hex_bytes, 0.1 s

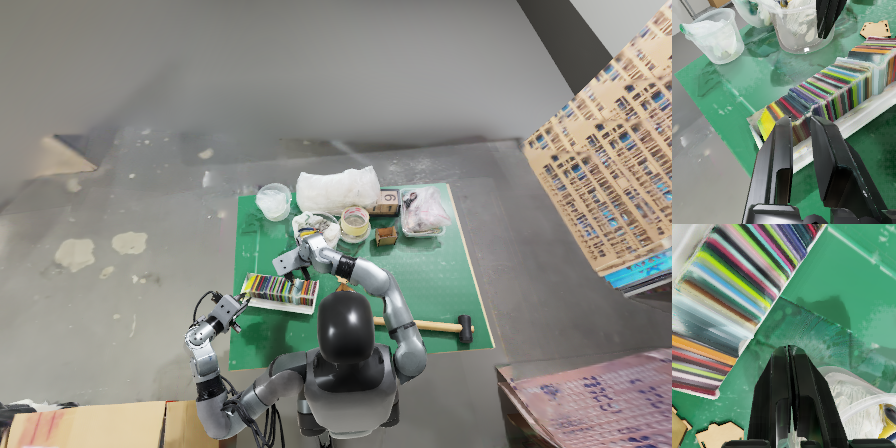R -115 970 421, -37 93 6, -43 -22 87, 0. L -244 941 316, 51 40 76, 74 24 -63, 13. Camera 1052, 0 86 51, 100 0 0

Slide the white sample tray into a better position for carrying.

8008008008137F27E5FFF7ED7FA8107DB7FE814FFF
